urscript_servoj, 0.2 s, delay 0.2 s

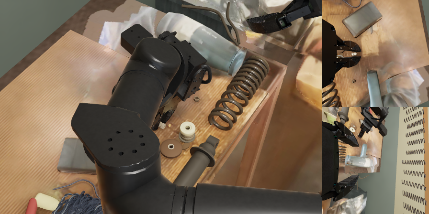R joints 10 -56 -27 -156 -124 54 -71, 374 -229 196, 81 12 -57, 16 -99 1, 105. L joints -91 25 -101 -95 153 27 68, 456 6 15, 23 -5 -97, -21 -98 0, 17. Camera 83 561 885, 35 -53 -78, -84 -55 0
servoj([0.1709, -0.9824, -0.4785, -2.7155, -2.1594, 0.9352, -1.2333]) # right
rq_move(0) # right
servoj([-1.5921, 0.4384, -1.7701, -1.6531, 2.6634, 0.4661, 1.1922]) # left
rq_move(214) # left

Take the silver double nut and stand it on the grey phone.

servoj([-1.5929, 0.4356, -1.7725, -1.6424, 2.6617, 0.4724, 1.1858]) # left
rq_move(180) # left
